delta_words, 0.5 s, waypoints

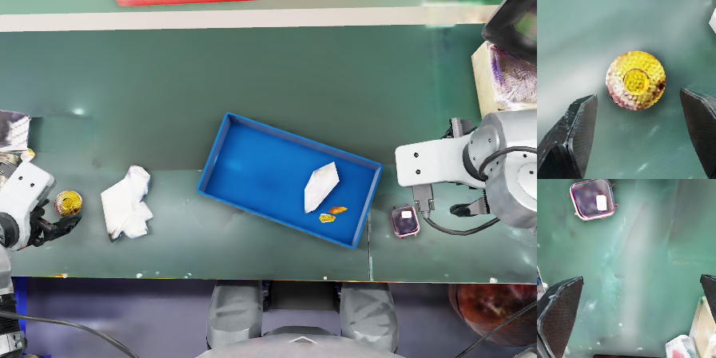R 209 598 89, 0 100 -4, -5 4 100, 81. L -366 679 52, 19 93 30, 88 -2 -48, 55. Camera 700, -6 99 15, 100 6 0

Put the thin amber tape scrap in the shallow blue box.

R right 0 open 1 L up 15 near 2 tipaway 1 tipright 1 open 1
